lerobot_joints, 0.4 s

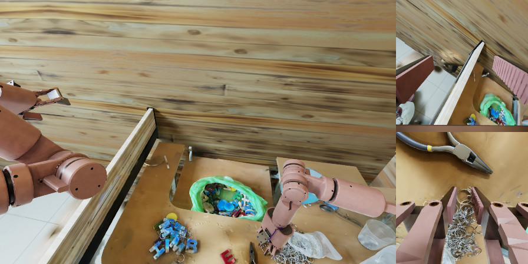R joints -49 68 33 -95 49 91 -43, 331 -239 15, 0 1 -100, 93 37 0, 23. L joints -158 -116 79 -136 50 136 2, 527 407 462, 79 -1 -62, 28 -88 37, 81. Torso joints 135. Base. Camera 57 0 743, 79 -1 -61, -1 -100 0
{"right_j1.pos": -49.0, "right_j2.pos": 67.6, "right_j3.pos": 33.3, "right_j4.pos": -94.9, "right_j5.pos": 49.4, "right_j6.pos": 91.5, "right_j7.pos": -42.9, "right_grip.pos": 28, "left_j1.pos": -158.4, "left_j2.pos": -116.0, "left_j3.pos": 78.9, "left_j4.pos": -136.3, "left_j5.pos": 50.4, "left_j6.pos": 135.7, "left_j7.pos": 2.0, "left_grip.pos": 100, "t1.pos": 135.0, "forward.pos": 0.0, "left.pos": 0.0, "turn_left.pos": 0.0}

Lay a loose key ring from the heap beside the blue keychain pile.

{"right_j1.pos": -48.2, "right_j2.pos": 67.9, "right_j3.pos": 33.4, "right_j4.pos": -95.4, "right_j5.pos": 50.0, "right_j6.pos": 93.1, "right_j7.pos": -42.1, "right_grip.pos": 20, "left_j1.pos": -158.4, "left_j2.pos": -116.0, "left_j3.pos": 78.9, "left_j4.pos": -136.3, "left_j5.pos": 50.4, "left_j6.pos": 135.7, "left_j7.pos": 2.0, "left_grip.pos": 100, "t1.pos": 135.0, "forward.pos": 0.0, "left.pos": 0.0, "turn_left.pos": 0.0}
